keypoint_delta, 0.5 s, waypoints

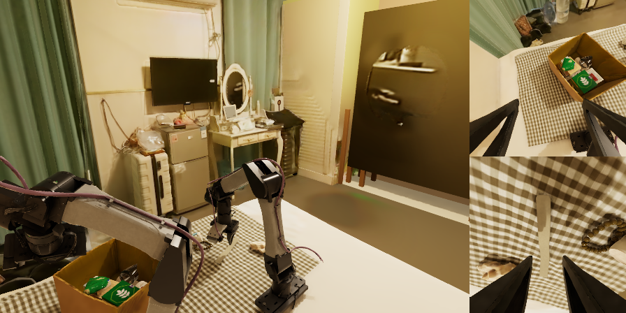R -39 709 1004, 2 100 1, -90 1 44, 42. L -414 410 530, -40 76 51, 86 13 49, 89. Camera 772, 0 32 95, 100 0 0

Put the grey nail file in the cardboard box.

R511557503494500498503500496 L500500500504501502496500498
